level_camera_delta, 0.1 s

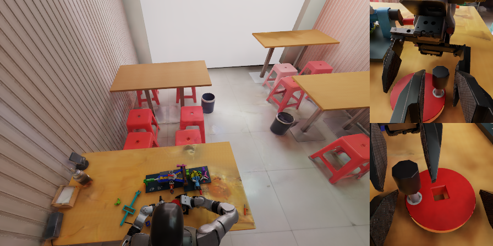R -89 1069 275, -91 41 2, 3 1 100, 81. L -92 1031 251, 95 25 17, 18 0 -98, 30. Camera 1085, -2 74 67, 100 3 0

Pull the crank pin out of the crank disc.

R501502502500500499501 L501503501500499502499
